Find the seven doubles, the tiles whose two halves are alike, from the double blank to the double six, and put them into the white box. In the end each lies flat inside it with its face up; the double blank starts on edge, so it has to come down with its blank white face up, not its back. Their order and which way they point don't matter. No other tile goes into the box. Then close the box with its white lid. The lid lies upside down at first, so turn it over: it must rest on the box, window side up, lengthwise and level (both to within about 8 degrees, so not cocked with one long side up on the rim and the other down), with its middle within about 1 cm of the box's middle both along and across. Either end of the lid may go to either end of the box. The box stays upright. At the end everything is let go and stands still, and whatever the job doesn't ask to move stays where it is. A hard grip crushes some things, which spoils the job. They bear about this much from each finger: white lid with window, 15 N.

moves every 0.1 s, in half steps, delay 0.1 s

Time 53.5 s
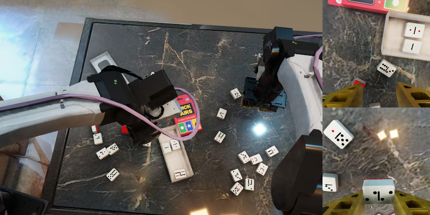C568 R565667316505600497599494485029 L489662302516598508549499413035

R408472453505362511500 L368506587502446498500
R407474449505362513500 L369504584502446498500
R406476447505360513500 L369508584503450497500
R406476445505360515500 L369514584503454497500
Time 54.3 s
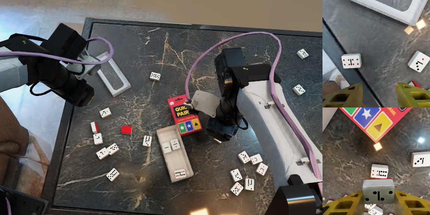C568 R539663300500600498539502592029 L443665326508599515585501447035

R390498430506378519500 L470526533
R384510429508398519500 L486522521501504496500
R398520439505436515500 L498522511
R415524449505466513500 L501520506495500497500
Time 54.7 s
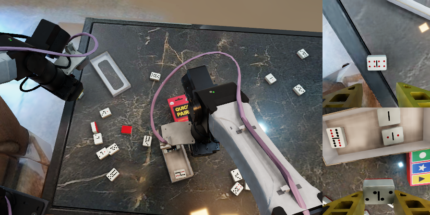C568 R523664289497600497481502598029 L437667331509598517586502448035

R445516465503486512500 L503518505
R465508471500494510500 L503518503
R477498480500498510500 L503518503
R484494483500500510500 L501518504
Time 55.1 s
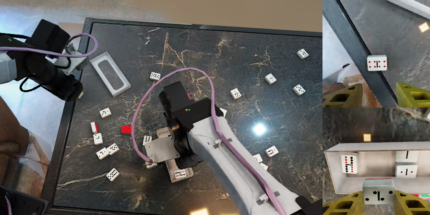C568 R515668285497600497470501595029 L437668331509598517585502448035

R486494485500500510500 L501516504
R488492482498500511500 L503512503
R488492482498500509500 L503504503
R490492482498500509500 L503500503
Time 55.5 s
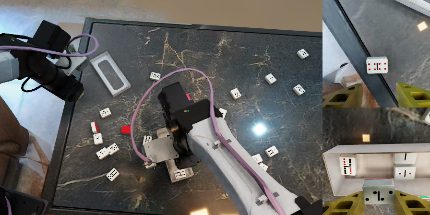C568 R515668285496600498470500595029 L437670331510598515586500448035

R490494484498500509500
R493496489499500506500
R495500495
hold
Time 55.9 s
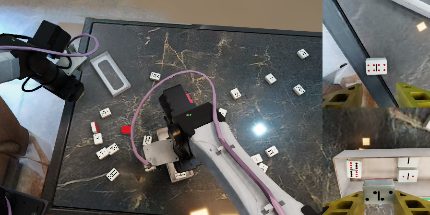C568 R514667283492600498470500595029 L437670331510598515586499448035

hold
hold
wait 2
R502510502 L501510506502500500506
R504516501500502502500 L500524510504500499506
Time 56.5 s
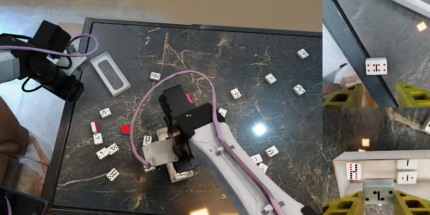C568 R513667283491600498470499595029 L437670331510598515586499448036

R503530503 L500536510
R503538505 L497544505
R500540508 L495544497
R500542508 L495540495
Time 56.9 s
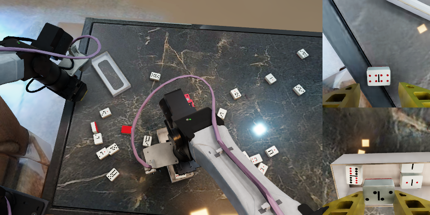C568 R513670282491600499470499595029 L437674333511598517586499449040

R498538502 L497532495
R498532498 L497528495
R497524497496500499500 L496520493
R498522498 L496516491497500503500
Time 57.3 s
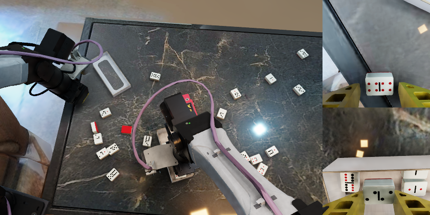C568 R513673282490600500471497596029 L437678333511598517586499449040

R496532501 L496512491
R495546505498500500500 L495510489
R498542500496500499500 L496508491
R500532498 L496506491
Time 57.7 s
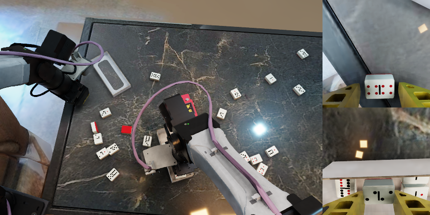C568 R513676283490599500471497596029 L437679333511598517586499449040

R499518513 L496504491
R497514523495502497500 L496504491
R493514534495502497500 L496504493
R492508545 L496504493
